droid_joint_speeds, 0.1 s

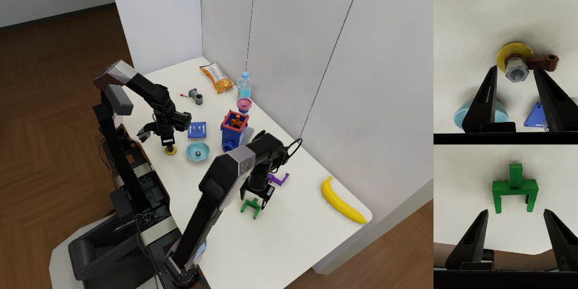R joints 9 123 -103 83 -6 -16, 297 -292 54, -17 -14 -98, 46 -88 5, 69. L joints -54 112 -80 60 -2 144, 168 91 37, 0 0 -100, 30 95 0, 45. Camera -15 -563 831, 34 54 -77, 85 -53 0

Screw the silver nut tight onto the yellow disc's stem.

[0.00, 0.00, 0.00, 0.00, 0.00, 0.00, 0.28, 0.02, -0.03, 0.06, -0.06, -0.03, -1.84, 0.53]
